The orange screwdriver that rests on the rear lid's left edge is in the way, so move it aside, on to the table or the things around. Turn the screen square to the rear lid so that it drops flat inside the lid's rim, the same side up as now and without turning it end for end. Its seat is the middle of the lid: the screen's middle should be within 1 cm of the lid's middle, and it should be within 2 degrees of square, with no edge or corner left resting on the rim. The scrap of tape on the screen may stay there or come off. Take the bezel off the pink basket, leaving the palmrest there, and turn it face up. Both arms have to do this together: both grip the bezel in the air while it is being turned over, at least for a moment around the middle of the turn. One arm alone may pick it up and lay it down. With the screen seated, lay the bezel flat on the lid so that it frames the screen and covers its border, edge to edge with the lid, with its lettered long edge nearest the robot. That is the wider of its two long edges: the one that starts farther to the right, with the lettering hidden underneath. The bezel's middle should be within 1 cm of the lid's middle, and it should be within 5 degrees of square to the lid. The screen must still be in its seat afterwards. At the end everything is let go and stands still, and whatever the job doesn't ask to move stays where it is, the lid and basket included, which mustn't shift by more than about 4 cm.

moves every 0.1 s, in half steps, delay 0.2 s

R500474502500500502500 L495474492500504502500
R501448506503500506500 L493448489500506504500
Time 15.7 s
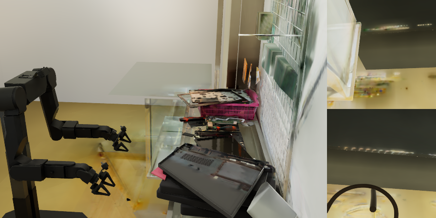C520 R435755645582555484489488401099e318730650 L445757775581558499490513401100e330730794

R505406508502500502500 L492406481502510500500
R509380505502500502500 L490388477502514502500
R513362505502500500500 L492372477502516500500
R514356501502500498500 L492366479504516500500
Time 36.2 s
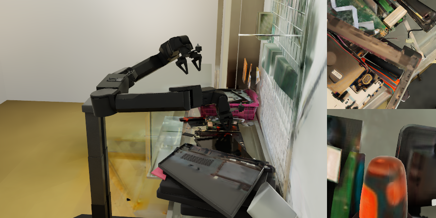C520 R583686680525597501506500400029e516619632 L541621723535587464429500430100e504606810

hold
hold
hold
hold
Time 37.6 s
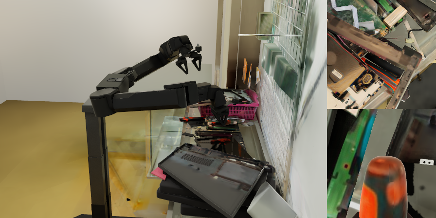C520 R572676676523597509534501406029e508612619 L541621723535587464429500430100e504606810

R440488462498466498490
R438492464500466500490
R438500462500464500490
R440506458498466500490
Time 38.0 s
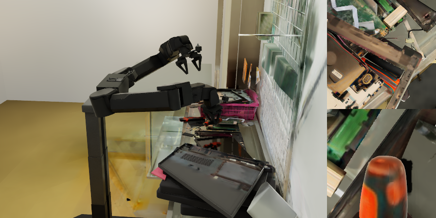C520 R561674672520597516558501418029e501611607 L541621723535587464429500430100e504606810

R438510458498468500490
R436514460498466500490
R436516458498466500490
R436516458500468500490
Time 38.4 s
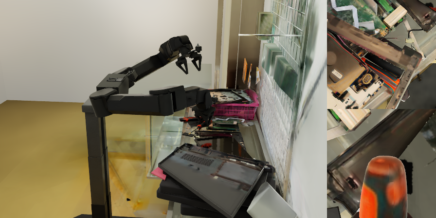C520 R548676665515597521580501440029e492613596 L541621723535587464429500430100e504606810

R436518458500468502490
R436520460500466502490
R440522464500470502490
R445522467500474502490
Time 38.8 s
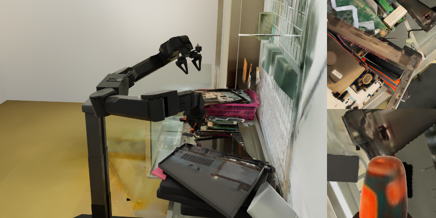C520 R537677659510596524593500463029e485615588 L541621723535587464429500430100e504606810

R459522476498484502490
R470526481498488502490
R472528485500486502490
R472530483500490504490
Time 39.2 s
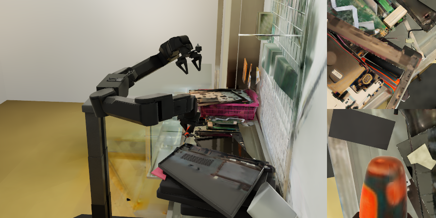C520 R531679656508597525597499475029e481616584 L541621723535587464429500430100e504606810

R480522484498494504490
R485520491
R489520493500496502490
R487524491
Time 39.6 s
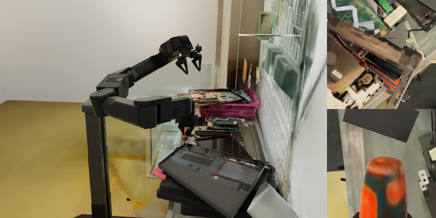C520 R529682655506597525598499481029e480618583 L541621723535587464429500430100e504606810

R489524491498498504490
R491522491
R493522491500498502490
R493516493
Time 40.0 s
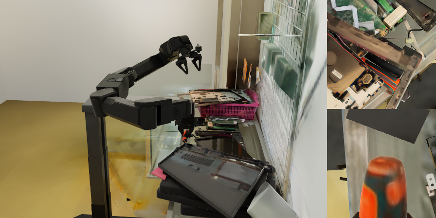C520 R528685655504597526599500484029e481619583 L541621723535587464429500430100e504606810

R493512491
R495508490
R495508490
R495508490
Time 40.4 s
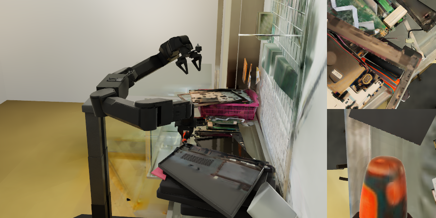C520 R528686655504596526599500486029e481620583 L541621723535587464429500430100e504606810

R495508490
R495506492
R496504496
hold
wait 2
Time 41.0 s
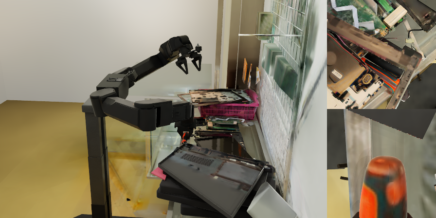C520 R527687654504597526599500485029e481620583 L541621723535587464429500430100e504606810

hold
hold
R500500500500500500518
R500500500500500500519
R500500500500500500517
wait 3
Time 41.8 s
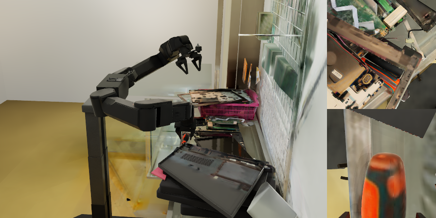C520 R527687654504597526599500485046e480620583 L541621723535587464429500430100e504606810

hold
R500484498 L512508481500498502493
R502468498 L522516462502494502493
R512458495500506500500 L531522443504492504483e522462442
R525452488500510496500 L532528437505492506487e522456434
R525462488502508496500 L528514455506490503494
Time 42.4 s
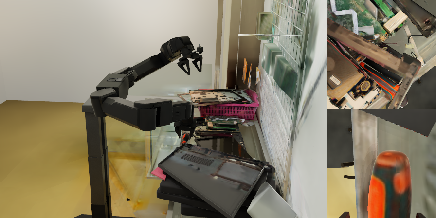C520 R526684653501597525599503484046e480619583 L544624716534587465430498428085e507603805

R534472479502514496494 L528510453504490504486
R545476469502520496494 L533518447504488504486
R547476467502522496500 L533520445504490504494e511464433
R553480463502524496495 L533522443504490504487e507460431
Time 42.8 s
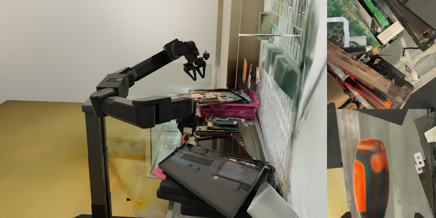C520 R531681650504597525597502476040e479617582 L549627706534590471436499423063e511598792

R558486458502528498495 L539514450506486501487
R558488456502528498500 L533510446502490504493
R556494454502526498495 L533520446502490504486
R558496454502528498495 L539524444502488504486e508484423
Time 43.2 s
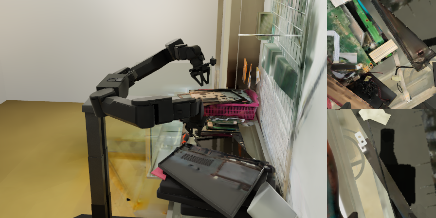C520 R542679641511596524591500458034e478617582 L555631693533591475441499419046e514593776

R554496456502526498500 L535530446505488506494e506484421
R552500461502526500494 L537524450506488503487
R554502460502528502494 L539512444502488502487
R553502463502524500500 L537518448502488504493
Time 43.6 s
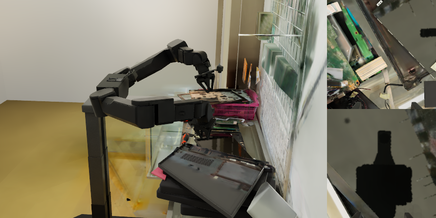C520 R551678632516596522583499444027e479617582 L560636683530593479446499416028e516592763

R557500466500524500495 L535530448505488506489
R561502466500526500495 L539536448505486506489
R555500470500522500500 L536532454502488504495
R553500469502522500495 L530542463502492504500
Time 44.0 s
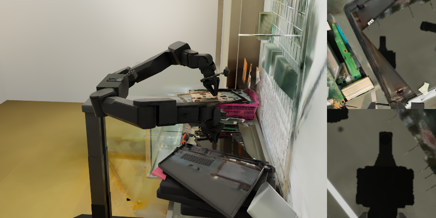C520 R561679623520596519571499429018e481618583 L566640673530594484453500412008e517594749

R561500464502526500495 L532554475502492504500e507526451
R555500468500524500500 L526556479502492504500e506526457
R554500473500522498500 L517562486502496502492
R554500473502522498500 L517570492500498500492
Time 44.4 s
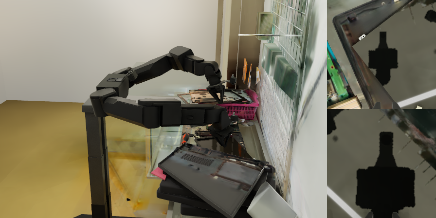C520 R570679615524596516558500418013e485619587 L571649666528595486457500410008e519599739

R555500468502524500500 L514584499
R553502471502524500494 L512586499
R552502475502522498494 L510580499
R550504475502520498500 L508580499
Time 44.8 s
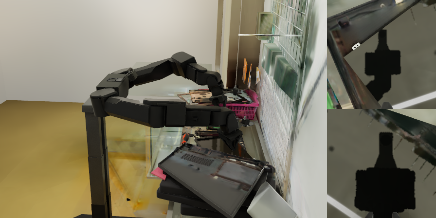C520 R579680607527596512543500410009e490620591 L574662665529595485457499410000e522606737

R535500488502512500500 L502554500
R530502497502508498496 L500548498
R526506499502508498500 L504546496
R524512502502508500500 L500556498e514548497
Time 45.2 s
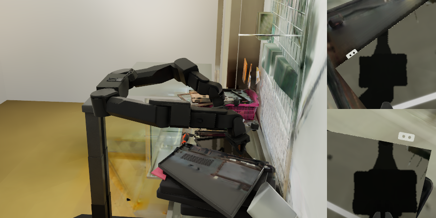C520 R585681601528596509534500406000e495622595 L576673665529595486458499409000e525614736

R523510506502506500500 L500554500e514548497
R519508510 L491540495499500506500
R513510513 L500522496
R509510513 L502518496
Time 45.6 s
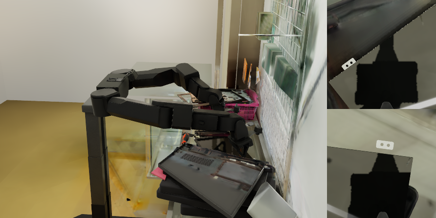C520 R588685599528596508529500404000e497624596 L576682665528595487457501410000e527620736

R510508515 L500522496
R512506515 L498522496
R512504517 L498516496
R510506517 L498514496
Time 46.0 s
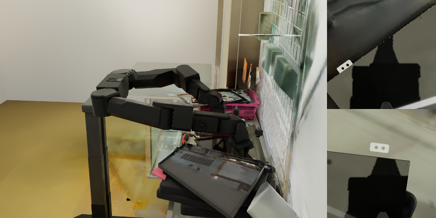C520 R588687598528596508528500404000e498625597 L577685665528595487458500409000e527622736

R508510519 L498518496
R508510519 L498516496
R506510518 L498512496
R506510518 L500506496e502514500
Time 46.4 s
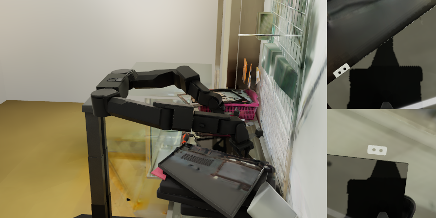C520 R588687598529595509528500404000e498625597 L576687665528595487458500409000e528623736

R506510518 L500504496
R506510518 L493508493
R506510518 L495504494
R504508516 L498502496
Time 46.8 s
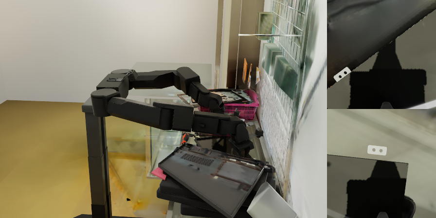C520 R589687598529595508528500404000e498625597 L577687665529595487457501410000e528625736

R504508518
R504508518
R502508516
R501508514
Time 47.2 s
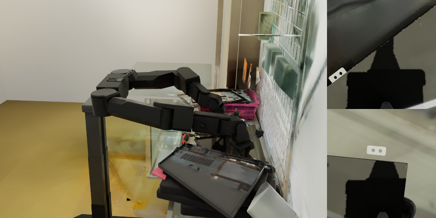C520 R589687598529595508528500404000e499625597 L577687664528595487457500410000e528625736

R501508512
R495512509 L496506500
R488514503 L494514503
R488514501 L496516504
R488514505 L496514502
R482512504500502504500 L509514507
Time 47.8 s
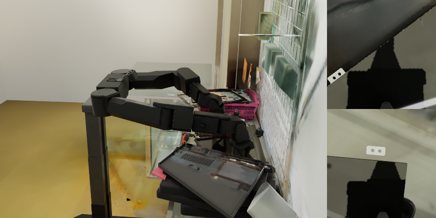C520 R589687598531595509528500404000e498625597 L577688664529595487458500409000e528625736

R474512505 L519514510
R467510507500500504500 L528516515
R467512509498502504500 L532516517
R463510510498502504500 L528514519
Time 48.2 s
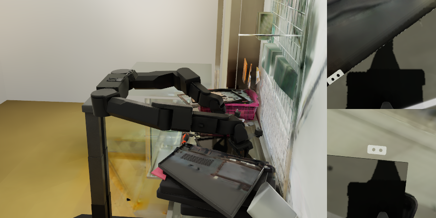C520 R587687599531595508524500403000e496625594 L579688665529595485457499410000e528626736

R459510512 L522514520
R459510512498500504500 L518514518
R461508512 L518516518
R469508509 L514518517e505518506
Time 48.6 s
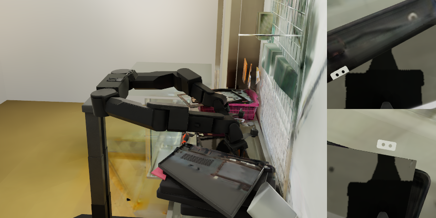C520 R582687600532595507520500402000e491624590 L583688666528595485457499410000e528627736

R473506507500498504500 L512516515e505516506
R476504502 L503516512
R476500502500502500500 L503506514
R480502502 L503508514
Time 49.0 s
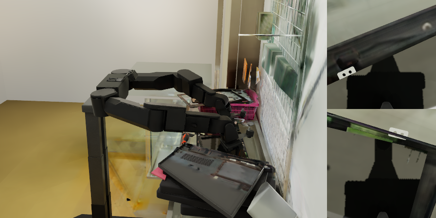C520 R578688602530595506520500402000e489623588 L586688667530594486457500410000e529628736

R478502504 L508508515
R478502504 L510508517
R477504506500500502500 L512508517
R482504504 L510508515
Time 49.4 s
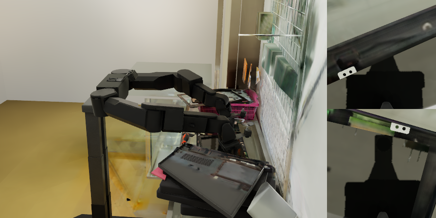C520 R576688602531595506518500402000e486623586 L586688667529595486456500410000e529628736

R486504503 L508510515
R488504499 L505510514
R490504499 L505512514
R500500500500500500500 L500500500500500500500
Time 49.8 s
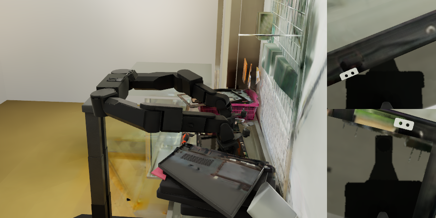C520 R575688603532595506517500402000e485623585 L586688667529595486457500410000e529628736

L500500500
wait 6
R496506500 L496506504
R492512503 L495514507
R486514501 L492516503
R480512498 L486516497
R476510496 L483516496502500504500
R471510495499496506500 L481516494
R477512494499498506500 L483516496
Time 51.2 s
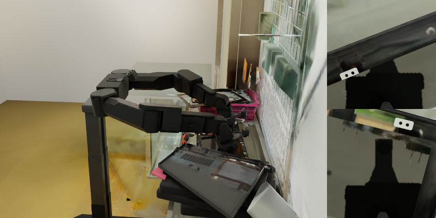C520 R574688603533594506517500402000e484623585 L586688667531594486458500409000e529628736

R481512492 L481516494
R479512490 L479514490
R481512490 L479514490503502506500
R485512489 L481514492503504506500
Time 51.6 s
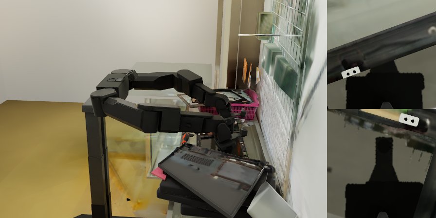C520 R573688603532594507519500402000e483623584 L586688668531594486459500409000e528628736

R487514489 L483514492502504504500
R487512491 L483514492
R500500500500500500500 L500500500500500500500
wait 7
R500494498 L498492498
R500486498 L498484498
R498470500 L498466498
R500454500 L498450498500502498500
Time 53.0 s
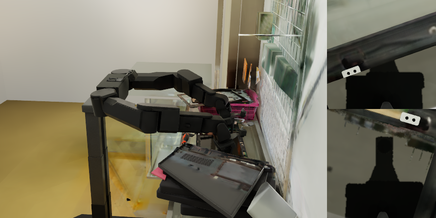C520 R572688603531595507519501402000e483622583 L585688668529595487460500408000e528627735

R495438511501492494514 L496428496500510496500
R489428515503486492507 L492410497499518494500
R474430523505478491508 L484402500497526494500
R465434528507474489500 L483402508496532496500
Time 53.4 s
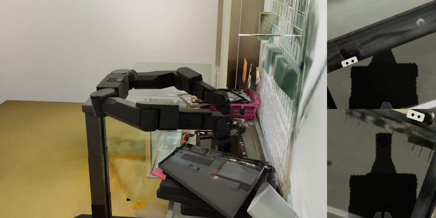C520 R569682605529595508525500403008e480620582 L583680666528595486454501411000e528622737

R461434534509470487510 L483404514496532496500
R459438536509468489508 L481406510495530494500
R472450525507480491500 L484430506497522494500
R472448527507480489508e466502481 L478438518498520496514
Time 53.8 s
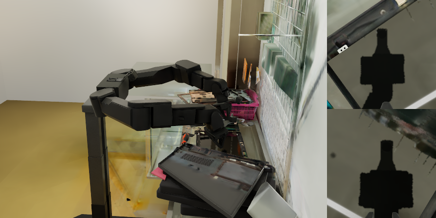C520 R561675611529594518545503411016e473618579 L578665666523595479434500425000e527614743

R461442536507470489508 L465440532498526498506
R474452525507480489505 L479446532498516496500
R478458518505484491508 L476454541495512494500
R472450525507478489508 L458468546498516496507
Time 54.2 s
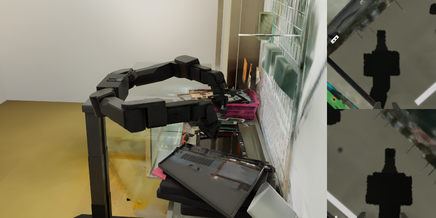C520 R554670617528593525559505419024e468619576 L573657670520595475424499435003e526610751

R472444525507478487505 L457468554498516496508e481460574
R472448521505480489508 L460466558498514496512e475456573
R472450525505478489508 L460472566503512492509
R470448525507478489505 L455482569502512496500
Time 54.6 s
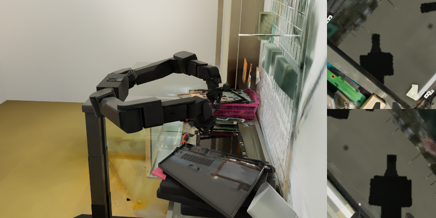C520 R548666621525591532571505430034e465618575 L565653678517594472418498443012e524606763

R483458514505488491500 L469488547502508496500
R483458512505488489508 L468482543500510496508
R474454521505480489508 L459480552500512496508
R468446523505478489500 L455478569498512496500e463474578
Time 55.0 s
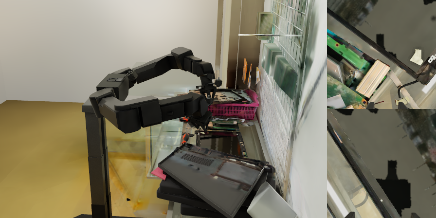C520 R542661626521590539581506442044e462618574 L557653688515595471414499450022e520602776

R483456514505488489500 L471476547498508496500e467470552
R483460516505488489508e484482500 L473480547503508494508
R474458519505480489508e482480500 L461488554502510496508
R468456519503478492500 L453486571500510496500
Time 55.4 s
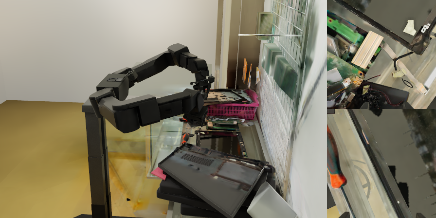C520 R538657630520588544587505451049e461617573 L551651696514594470411499455027e516600786

R481472512503488494500 L469484549500506496500
R485474510501492494505 L466484544500508496508
R479470512503488494505 L457482551500514498508
R477464514505486491500 L456480563498512496500e450488565
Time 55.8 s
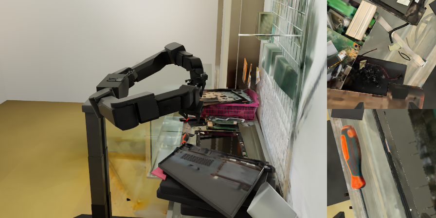C520 R533653634516587547592504462055e460615574 L544651705512594469408499461035e511600795

R487470507503490492500 L474478545497504494500e456482547
R492472505501494492500e488482501 L474484537501504494506
R494470505503496494500e488480503 L471492533500508498506
R494476503 L476490539
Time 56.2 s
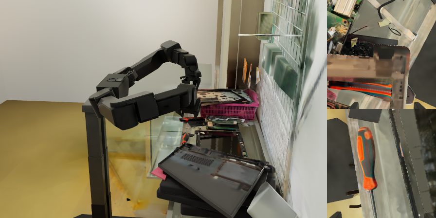C520 R530651636514586550595502470057e459614574 L538649713511594468406499467041e505599803

R496484504500498496500 L483486532500502496500
R496484504 L482486524500504496500
R497482506501496494500 L486488519e474484517
R498484504 L488486517500502496500e473482515
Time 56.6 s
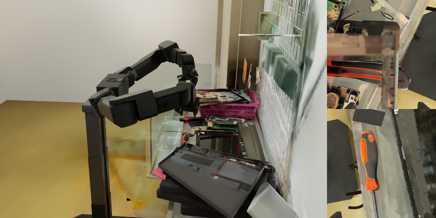C520 R528649636513585550596502471057e458612574 L534649719508594468405498470044e502599808

R500484502e494482505 L490486521501502494500
R500484502e494480505 L488492519
R502484500 L488492521498502498500
R502490502 L492490517
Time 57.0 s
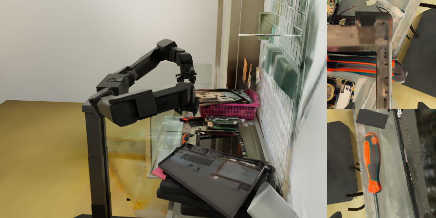C520 R528649636514585551596501472057e458612574 L532648721509594468404499471044e500598809

R502494502 L497490510e483488508
R502492502 L497490506e484486504
R502494500 L499490508
R502496500 L498492504
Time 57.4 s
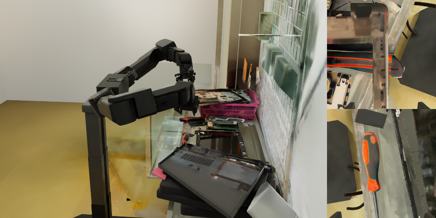C520 R528648636514585551596501472057e457611574 L532648722508594468404498472044e498598811

L498494504
L498494504
L498496504
hold
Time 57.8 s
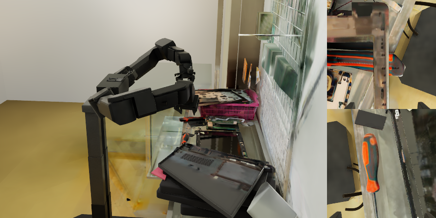C520 R528647636515585551596500472057e457610574 L531647723509594467404499472044e497597811

hold
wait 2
L501522494
L503546488
L501564486
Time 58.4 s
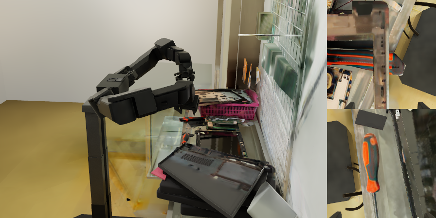C520 R528647637514585551596500473057e457610574 L532647722510594466404500472044e498598811

L498570484504502504500
L496558482504502504500
L494546479502504504500
L496540482
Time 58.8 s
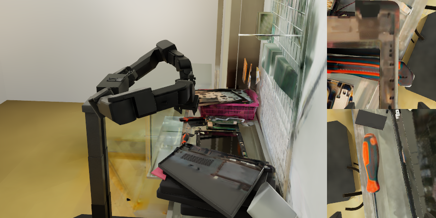C520 R528647637514585551596500473057e457610574 L533657721511594466404501470044e500600810

L497536486
L497530486
L495526486
L495520488
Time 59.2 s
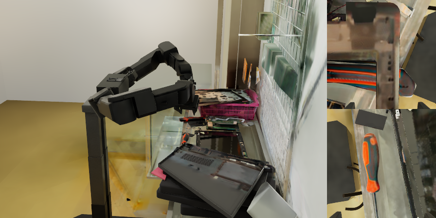C520 R528647637514585551596500473057e457610574 L533662719511593466404501471044e503602809

L495520488
L497522486
L497528486
L495522486e521516488
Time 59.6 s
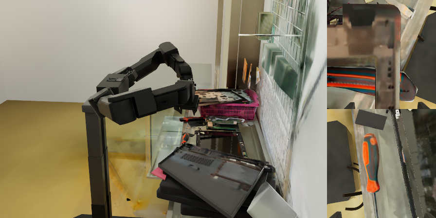C520 R528647637514585551596500473057e457610574 L533664719511593466404501471044e504603808

L495516490e515514490
L495508488
L497502488502504500460
L497502488502504500460
